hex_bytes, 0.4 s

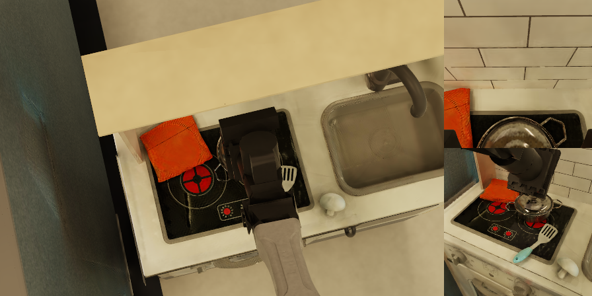R 45 1381 257, -17 67 72, 97 0 23, 39. Camera 1438, 0 98 18, 100 0 0

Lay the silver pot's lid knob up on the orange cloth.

7FF8047FE800800800766
